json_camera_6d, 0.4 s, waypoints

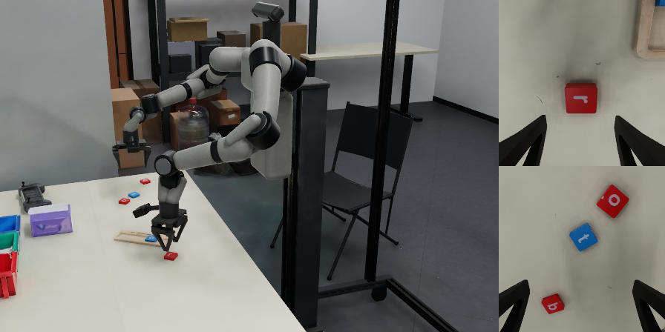R -426 -1 2085, 1 97 26, -96 8 -26, 88. L -229 225 1661, -1 94 34, 33 -32 89, 58. Base. Camera 830, 0 -94 -34
{"right": {"position": [-0.426, -0.001, 2.085], "rotation": [0.270, 0.243, -0.932, -0.963, 0.082, -0.258], "gripper": 0.088}, "left": {"position": [-0.229, 0.225, 1.661], "rotation": [-0.943, -0.120, 0.309, 0.332, -0.322, 0.887], "gripper": 0.058}, "base": [0.000, 0.000, 0.000]}

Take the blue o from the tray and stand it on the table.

{"right": {"position": [-0.431, -0.004, 2.099], "rotation": [0.171, 0.214, -0.962, -0.985, 0.031, -0.168], "gripper": 0.055}, "left": {"position": [-0.225, 0.229, 1.661], "rotation": [-0.904, -0.104, 0.415, 0.426, -0.285, 0.858], "gripper": 0.058}, "base": [0.000, 0.000, 0.003]}
